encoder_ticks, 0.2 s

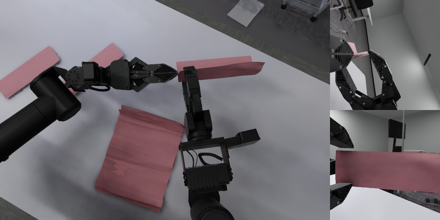R joints -13 -47 56 -127 -123 -29 -11, 463 -18 179, 80 57 -21, -17 -12 -98, 66. L joints -3 24 -22 -89 14 -24 -39, 454 20 179, 48 -87 11, -84 -49 -23, 0. Camera 270 -54 748, 15 8 -98, 47 -88 0
1897,1518,2682,607,653,1718,1925,66,2015,2316,1802,1034,2210,1776,1599,0

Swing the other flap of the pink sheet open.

1897,1517,2681,607,651,1718,1924,60,2016,2320,1803,1034,2198,1769,1600,0
